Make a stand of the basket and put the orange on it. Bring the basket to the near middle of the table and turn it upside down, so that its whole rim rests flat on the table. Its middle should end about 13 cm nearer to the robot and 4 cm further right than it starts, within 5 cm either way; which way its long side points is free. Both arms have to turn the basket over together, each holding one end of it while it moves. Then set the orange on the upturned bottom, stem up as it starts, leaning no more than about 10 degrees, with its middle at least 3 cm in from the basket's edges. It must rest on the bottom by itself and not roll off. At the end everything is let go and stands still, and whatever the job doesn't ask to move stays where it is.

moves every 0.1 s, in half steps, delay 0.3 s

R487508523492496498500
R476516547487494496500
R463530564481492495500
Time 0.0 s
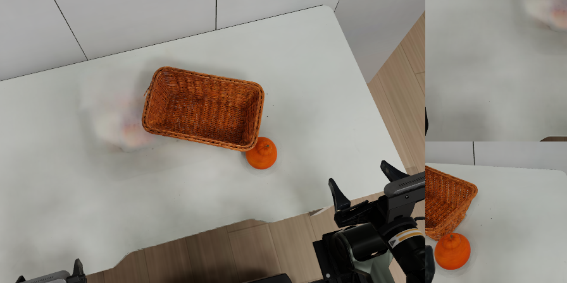C570 R567679298474542587595495530100 L422691254481562576596497527100

R457536571479490494500
R453540570479488494500
R467528551487492496500
R465536544489490495500
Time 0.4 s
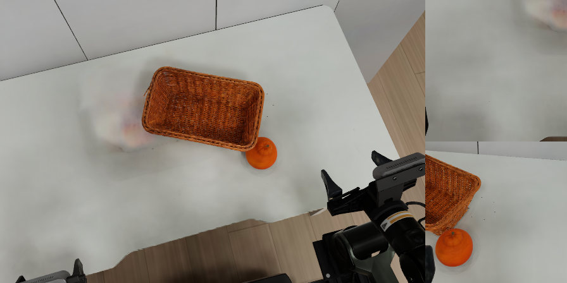C570 R563683305473550582594495534100 L422691254481562576596497527100

R459546542485490494500
R451558546481488493500
R465542536487492494500
R467546530490492493500
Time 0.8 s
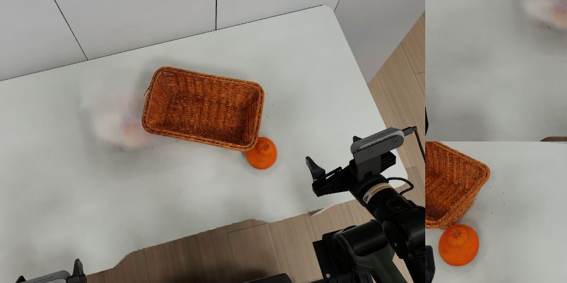C570 R557689313470559575592496539100 L422691254481562576596497527100

R463556527488490492500
R457570527484488491500
R469552522490492493500
R469554514490490493500
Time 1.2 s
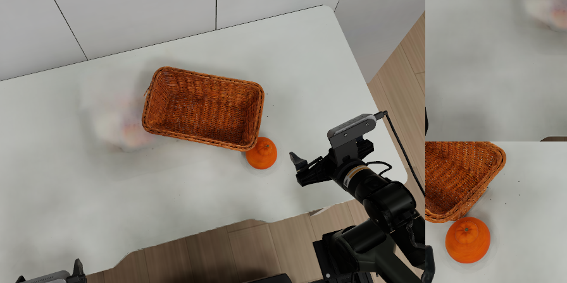C570 R551697318468567567589498545100 L422691254481562576596497527100

R464562509488488492500
R462572508486488492500
R471558506490490493500
R477550502491492495500
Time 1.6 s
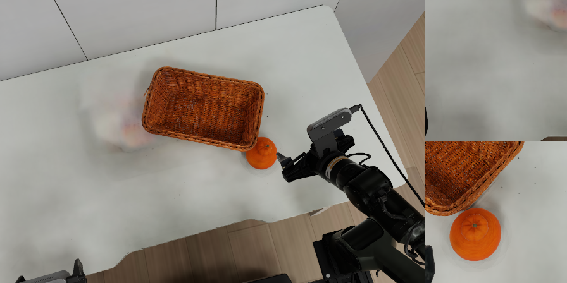C570 R545707321468574559587498549100 L422691254481562576596497527100

R480546496491492495500
R483542495493492496500
R485538496495492496500
R487532496495494496500
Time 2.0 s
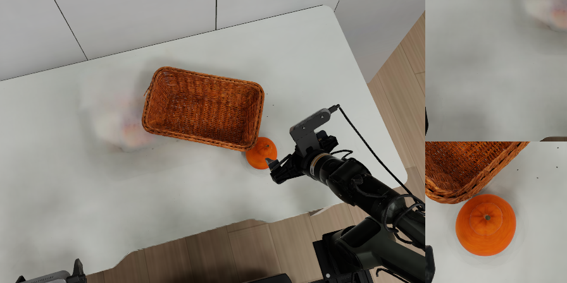C570 R541717321468580551584499554100 L422691254481562576596497527100

R488526497497494497500
R492522498497494497500
R492520498497494497500
R493522496497496497500
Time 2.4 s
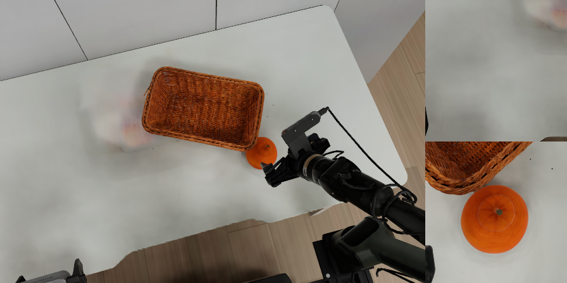C570 R538722321468582547583500556100 L422691254481562576596497527100

R493522496497496497500
R495516496
R496510499
R498508499
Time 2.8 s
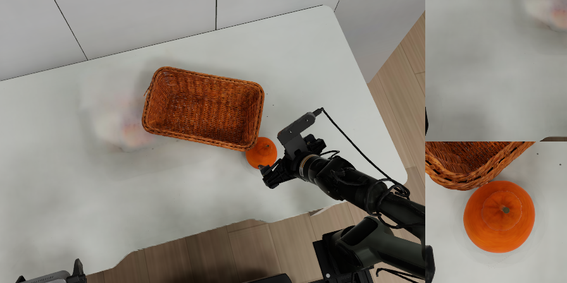C570 R537725320468584545581500558100 L422691254481562576596497527100

R499506498
R498506499
R501506498
R501504498
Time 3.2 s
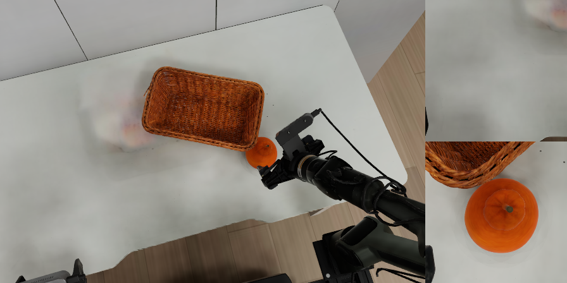C570 R537726320468584544581500558100 L422691254481562576596497527100

hold
hold
hold
R488526513498498501500
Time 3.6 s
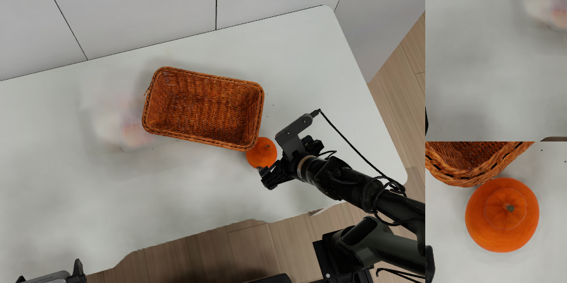C570 R537726320468584544581500559100 L422691254481562576596497527100

R476550526
R479540523
R480536527
R481536530
R480538534
R485520529506504502500
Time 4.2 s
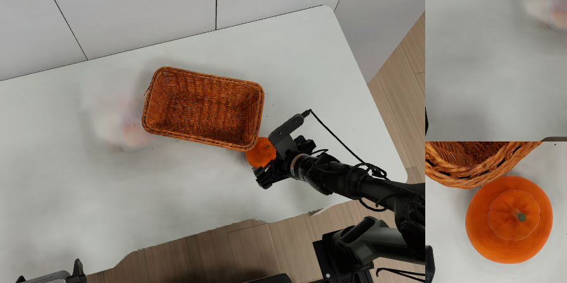C570 R534734322467585541579501561100 L422691254481562576596497527100

R486514527505502504500
R485514523
R486516521
R488512520504502501500
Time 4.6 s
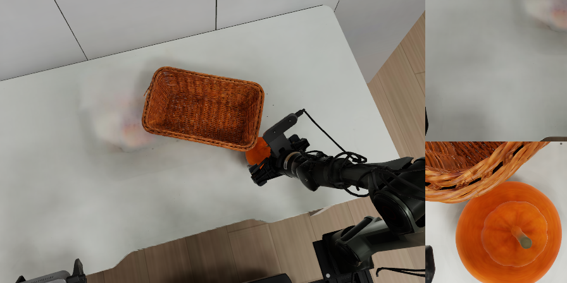C570 R532740325468585541580501560100 L422691254481562576596497527100

R488510520
R491508518
R491508518
R491508518
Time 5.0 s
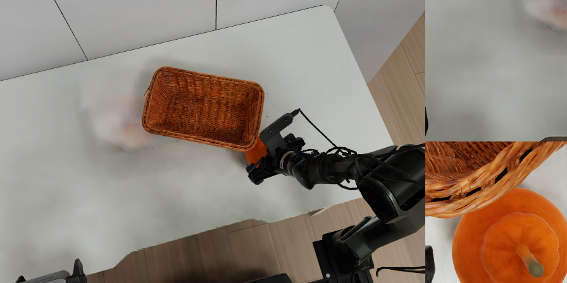C570 R530744327467585541579501561100 L422691254481562576596497527100

R491504516
R494500513
R495496509
R495496509
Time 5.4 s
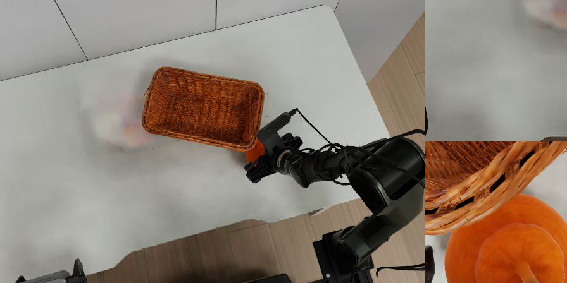C570 R529746328468585542580500561100 L422691254481562576596497527100

R497494510
R497494510
R498496508
R499498504
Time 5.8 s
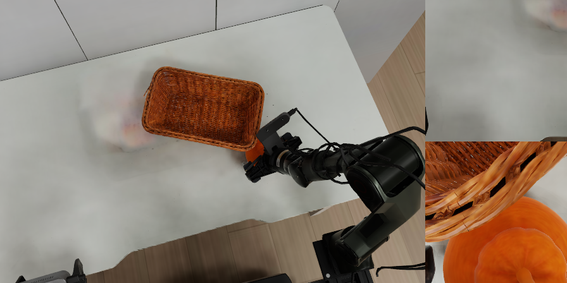C570 R529746329468585542580500561100 L422691254481562576596497527100

hold
hold
hold
R499498502500502500495
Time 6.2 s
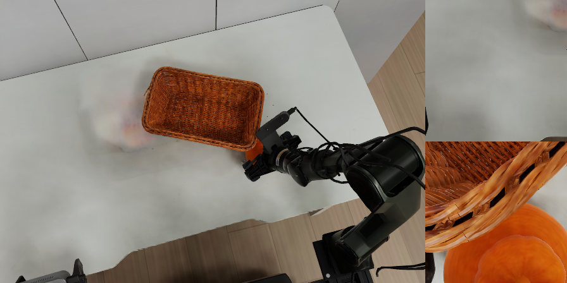C570 R529746329467584543580500560100 L422691254481562576596497527100

R500498500500500500495
R500500500500500500491
R501500498500500500491
R501500498500500500491
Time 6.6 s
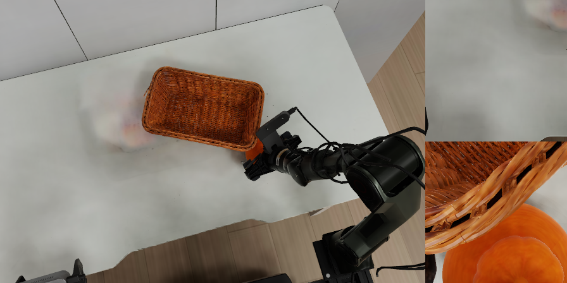C570 R529746330468584543580500560097 L422691254481562576596497527100

R500500500500500500491
R501500498500500500491
R501500498500500500491
R501500498500500500491
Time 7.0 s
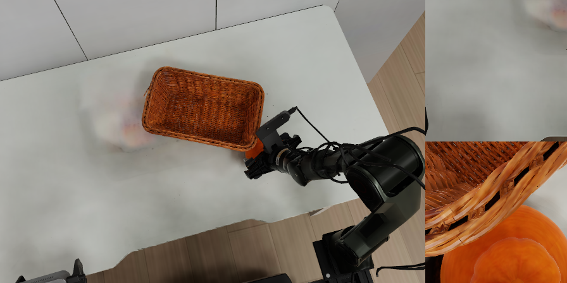C570 R529746330468584543580500559084 L422691254481562576596497527100

R501500498500500500491
R500500500501500498491
R500500500501500498495
R500500500500500500495
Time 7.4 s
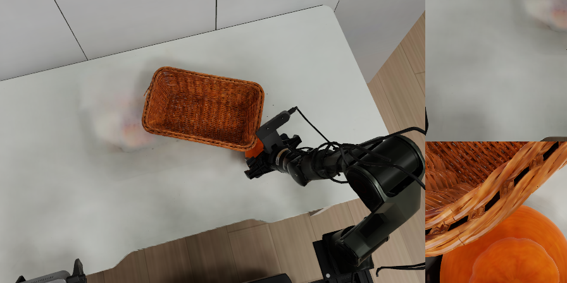C570 R529746330468584543580500559076 L422691254481562576596497527100

R522484502500504500495
R546468505501510498505
R567464515501518496500
R578470524499524496500
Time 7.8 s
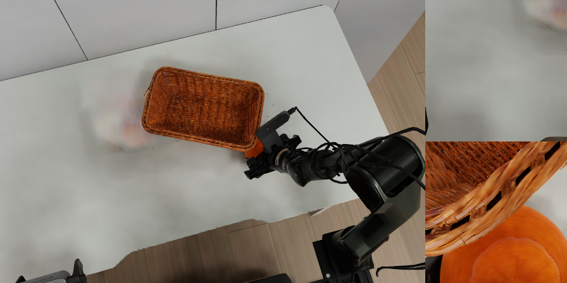C570 R529746330468584543580500559076 L422691254481562576596497527100

R581474531499526496500
R560482523499520498500
R553486532499516496500
R556486543502518494500
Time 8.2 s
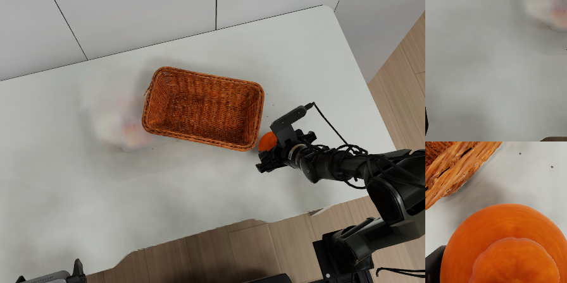C570 R539740333474584547586498551076 L422691254481562576596497527100

R565482558502522494500
R547482547503516497500
R543488552501518498500
R548494559501518498500
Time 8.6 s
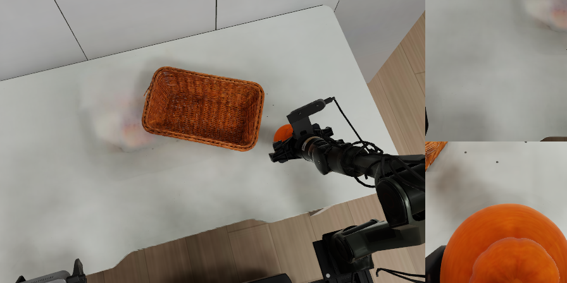C570 R549738338481585549591497541076 L422691254481562576596497527100

R555496570501522498500
R542496551501516498500
R537502554500516500500
R537510560499518502500
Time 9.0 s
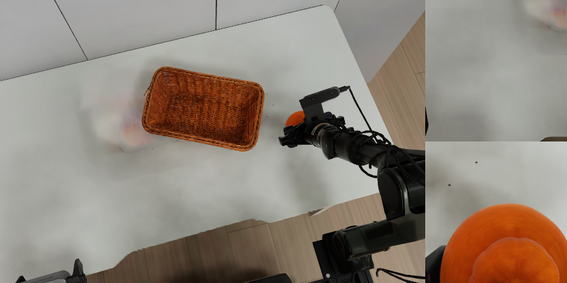C570 R555737345487585552595495532076 L422691254481562576596497527100

R540512570499522504500
R534508557499518504500
R524514546499516504500
R517522534498514506500
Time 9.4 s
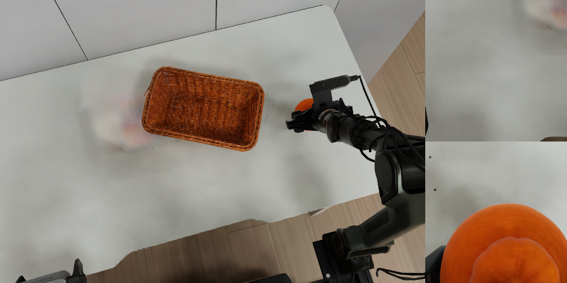C570 R563738356493584553597495522076 L422691254481562576596497527100

R515524529498514506500
R513520529501512504500
R512510530505510504500
R510506530506506502500
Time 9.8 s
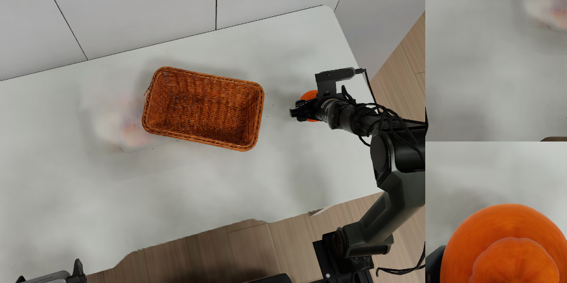C570 R566741362495585552599497514076 L422691254481562576596497527100

R511506528506506502500
R509506526505506504500
R509506526505506504500
R508502523504506501500
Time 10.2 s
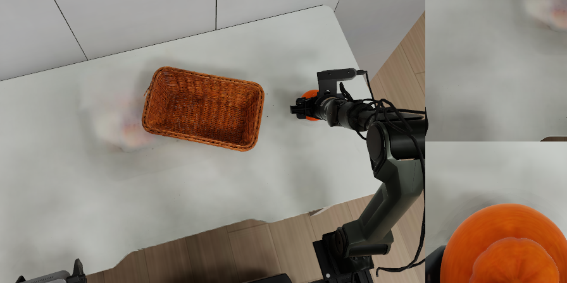C570 R568744365496586552600499509076 L422691254481562576596497527100

R507498521
R504498514
R503496511
R504496509
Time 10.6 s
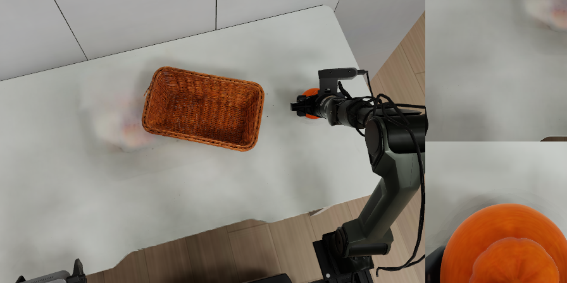C570 R568746367497585552600500506076 L422691254481562576596497527100

R502496509
R502498509
R502498507
R503498505
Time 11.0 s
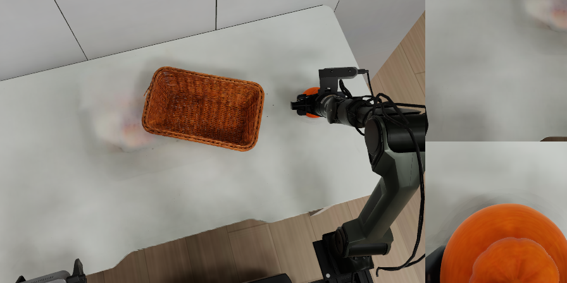C570 R569746367497585552600500505076 L422691254481562576596497527100

hold
hold
hold
hold
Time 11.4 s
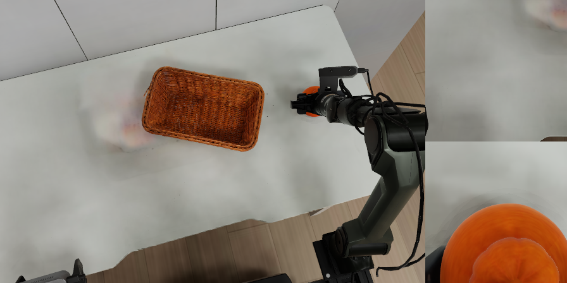C570 R569746368498585553600500505076 L422691254481562576596497527100

hold
R500498500502500501525 L500500500500500500460
R500498500500498500525 L500500500500500500460
R498500499500498500514 L500500500500500500460
R499502496 L500500500500500500480
R500504494 L500500500500500500492
R500504494
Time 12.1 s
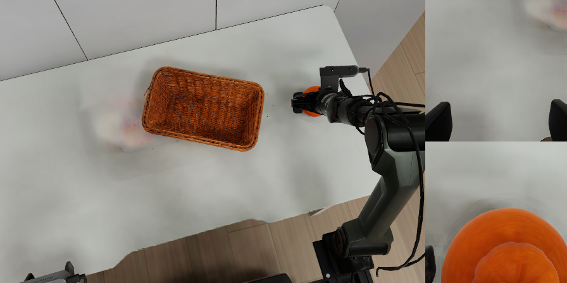C570 R569745369498584554600500505099 L422691254481562576596497527059

R499502496
R499502496
R501486484 L501490527495504496500
R501468473 L502480552489510495500
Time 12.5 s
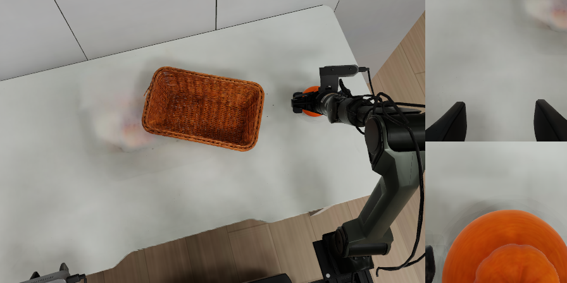C570 R569745369497584554600500505100 L422691254481562576596497527046

R499456466 L503472578490512493500
R499454466 L505464591492514491500
R499454466 L507464593492514491500
R499470473 L507472571495512495500
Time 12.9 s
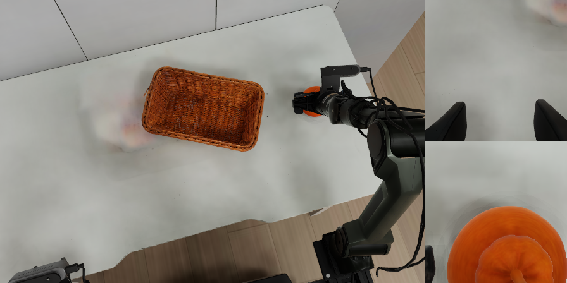C570 R569742367497583555600500506100 L422691258483567572597497526046

R497472474495502503500 L508478573495512495500
R494470476493502502500 L509482579494512492500
R493464473493502504500 L509480592492512491500
R491474479495500503500 L508482573495508495500
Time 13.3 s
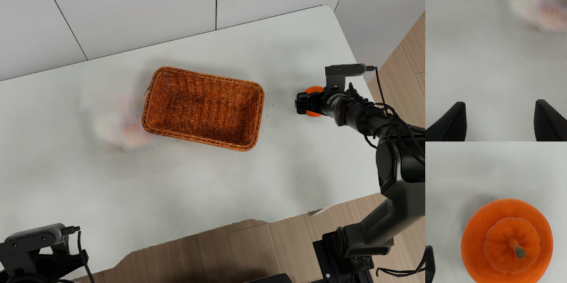C570 R569734364496583555600500506100 L422688270490572569598494520046

R488474482493502504500 L506486574497506495500
R484472483492504506500 L509492579496506493500
R482466482490506507500 L509494592493508494500
R484472489492504506500 L510492574495508495500
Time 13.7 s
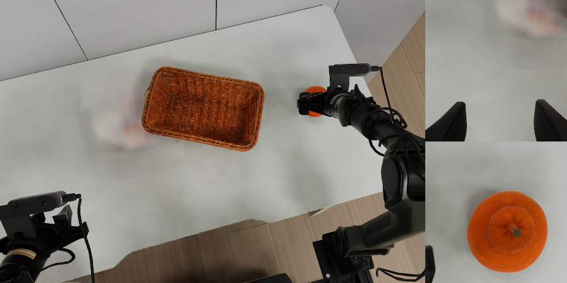C570 R569729360496585553600502505100 L423686282497576565599492514046

R484474491492502506500 L512494574497508495500
R480474490491502508500 L515500579495508495500
R474470488491504510500 L517502592496510493500
R477474492493502509500 L515500573497508495500
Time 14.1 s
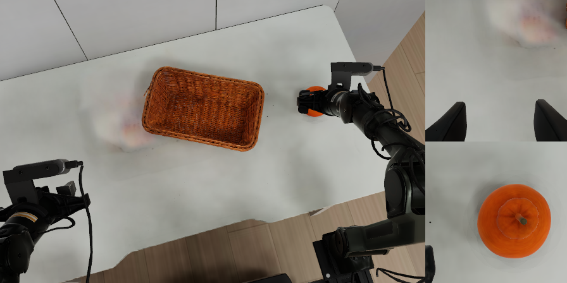C570 R567725358495587550600505501100 L423687294501580560599490512046

R476476491493504509500 L517504573497508495500
R474478490493504509500 L521506579495508495500
R469474491493504510500 L522510590496508493500
R475480493493504509500 L520508570497506495500
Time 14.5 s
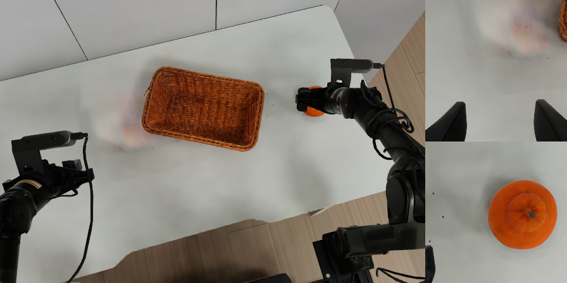C570 R565721357493588546600508500100 L425688305505583556599487509046

R471482492493504509500 L522510569497508495500
R467482493493504510500 L524514576497508495500
R463480492491504510500 L528518585496510493500
R471482494493504509500 L525514565495508495500
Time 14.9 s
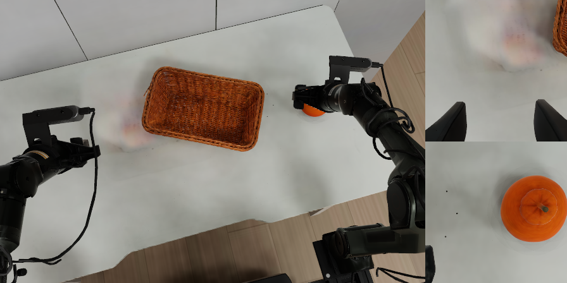C570 R562718356491589544599511497100 L427691316509585552599485507046

R467484493493504509500 L528516564495508495500
R463486492493504509500 L533522566493510494500
R457486492491504510500 L537528575493510494500
R466488495493502509500 L532522557495510495500
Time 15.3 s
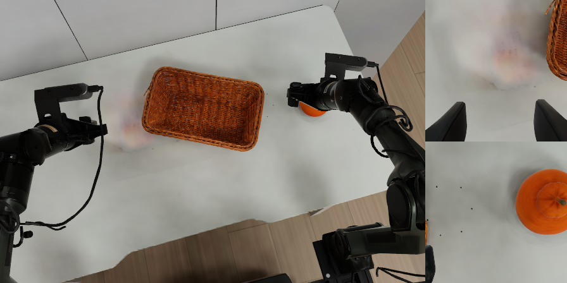C570 R558715355489591541599515495100 L430694329513586550598483504046

R464492494493502509500 L534522555493510494500
R459496492491504510500 L539526561494512492500
R450498492489504509500 L547530569494512492500
R460500493490504507500 L540526551495510495500
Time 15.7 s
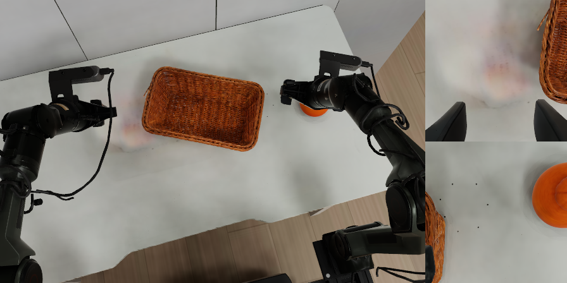C570 R553713355486591539598518492100 L433699339517587546598481500046

R459504492489504509500 L542526549493512494500
R453506491489504509500 L547528553494514492500
R448506492489504509500 L552532558494516492500
R457506492490502507500 L546528544493512494500
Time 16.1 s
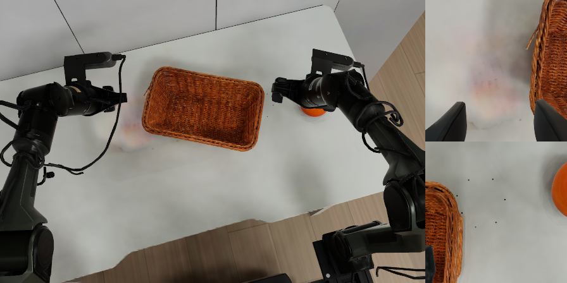C570 R547712354483592537597522489100 L438704349521588542597478496046

R460506493491502508500 L542524535495512495500
R462508493491502508500 L539518530495512495500
R462508493491502508500 L538514527497510495500
R466506495492502506500 L536514521497510495500
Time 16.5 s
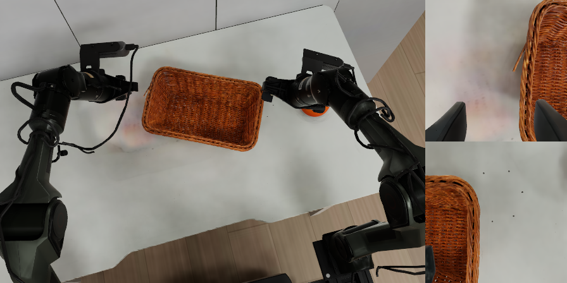C570 R541713354480592534596525486100 L444710358526589538596475491045

R473506494493502504500 L531512515497510495500
R479504494493502502500 L524506509499508496500
R481504493495500503500 L523504508499506496500
R483506493495500503500 L523502508499506496500
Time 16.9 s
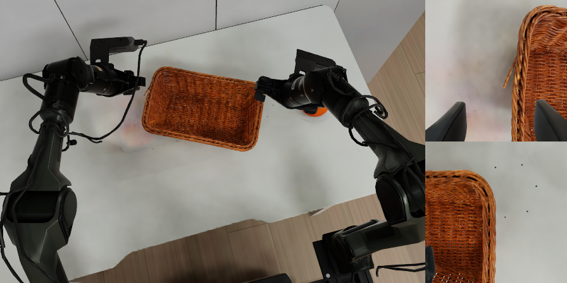C570 R537713353478592532595528485100 L447713362529589535596473488045

R481506495495500505500 L524504509499506496500
R481506495495500505500 L527504508499508496500
R478504496495500505500 L527506508499508498500
R482504497 L522502504499506498500
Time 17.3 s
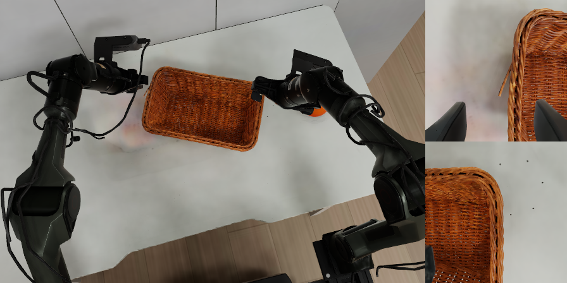C570 R535714353478592531594528483100 L449714364531589534595472486045

R487504496 L518498501
R489502495 L515496500
R491502495 L513496499
R491502495 L513496499
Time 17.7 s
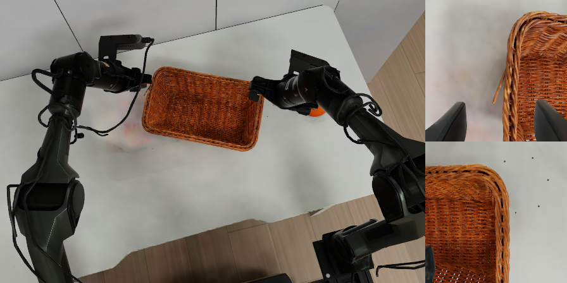C570 R533714353476592530594529483100 L451716365532589533595471484045

R491502495 L513498499
R493502496 L511498499
R495502496 L507498498
hold
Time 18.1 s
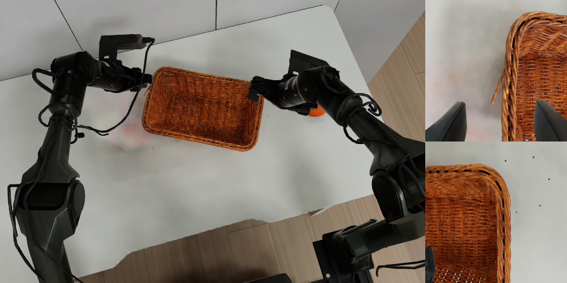C570 R533714353476592530594530483100 L451715365533589533594471484045

hold
hold
hold
R495524509502502499460 L511522512498502499500
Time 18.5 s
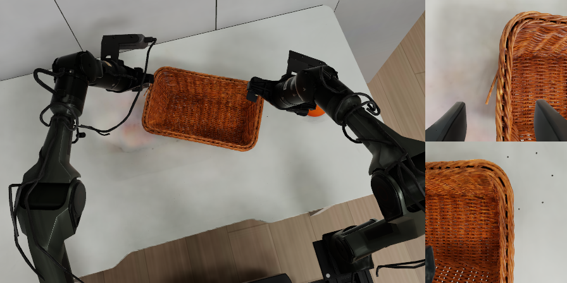C570 R532714352476593528594530483100 L452715365533589532594470483045

R489548516504504499460 L524546524498504501500
R488562521506504500460 L531560530
R490562522507504498480 L530562525496504501500
R492550521507502498493 L524552519
R496530515506502500500 L509530513
